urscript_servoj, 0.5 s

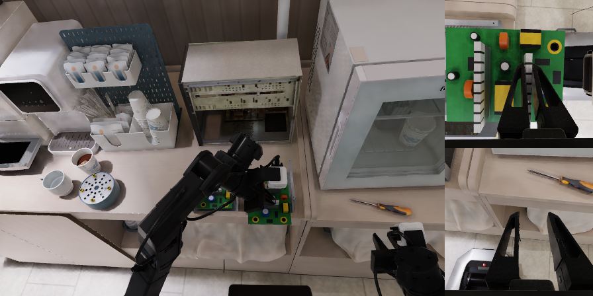R joints 37 58 -37 19 -28 20, 211 -273 158, 82 4 -58, 5 -100 1, 27. L joints -40 130 -138 70 -28 44, 304 -28 163, 0 -60 -80, -100 1 -1, 6. Camera 0 6 845, 56 12 -82, 4 -99 -12
servoj([0.6442, 1.0148, -0.6443, 0.3334, -0.4905, 0.3521]) # right
rq_move(186) # right
servoj([-0.6955, 2.2695, -2.4039, 1.2211, -0.4819, 0.7693]) # left
rq_move(240) # left

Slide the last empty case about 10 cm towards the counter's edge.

rq_move(183) # right
servoj([-0.6677, 2.3304, -2.3571, 1.1207, -0.4924, 0.7856]) # left
rq_move(255) # left
